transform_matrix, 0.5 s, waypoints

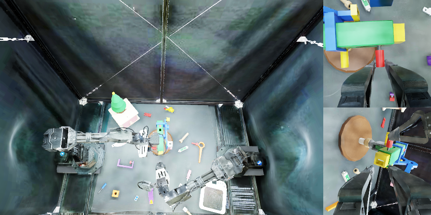R -51 7 204, 82 21 -54, 50 21 84, 21. L 38 57 181, -3 -51 -86, -100 -4 6, 13. Camera -217 19 1256, 44 -1 -90, 1 -100 2
right matrix: -0.284 0.502 0.817 -0.051 0.956 0.208 0.205 0.007 -0.067 0.840 -0.539 0.204; gripper: 0.021
left matrix: 0.061 -0.998 -0.032 0.038 -0.861 -0.036 -0.507 0.057 0.505 0.059 -0.861 0.181; gripper: 0.013

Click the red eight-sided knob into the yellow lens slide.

right matrix: -0.284 0.503 0.816 -0.051 0.957 0.206 0.205 0.007 -0.065 0.839 -0.540 0.204; gripper: 0.020
left matrix: 0.055 -0.998 -0.023 0.038 -0.860 -0.035 -0.508 0.048 0.507 0.048 -0.861 0.182; gripper: 0.000
